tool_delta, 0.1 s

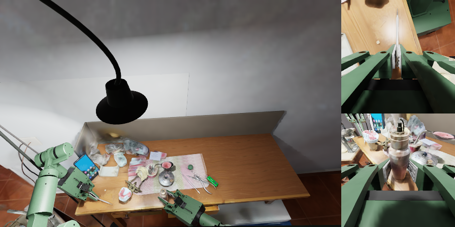R -44 850 287, -68 50 54, 62 0 78, 36. L -396 879 289, 28 96 -9, -29 0 -96, 5. Base. Camera 903, -1 70 71, 100 1 0

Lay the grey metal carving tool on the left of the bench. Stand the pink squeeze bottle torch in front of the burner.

R498500502500500500493 L499500502500500500517 B500500500
